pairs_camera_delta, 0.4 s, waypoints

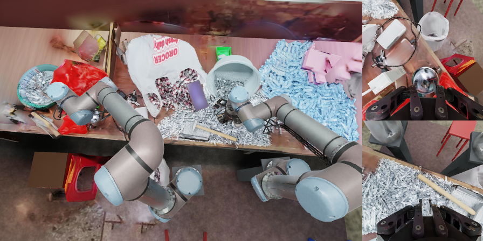R 258 9 1176, 5 38 92, -96 28 -7, 20. L -488 -34 1139, 0 27 96, -66 73 -20, 45. Camera 1208, 0 -27 -96

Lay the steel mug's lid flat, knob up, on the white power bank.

R: position x=+16 y=+25 z=+11 rotation rx=-4.1 ry=-0.8 rz=-5.6 grip=-10 | L: position x=+0 y=+0 z=+1 rotation rx=+0.1 ry=-0.1 rz=+0.0 grip=-45
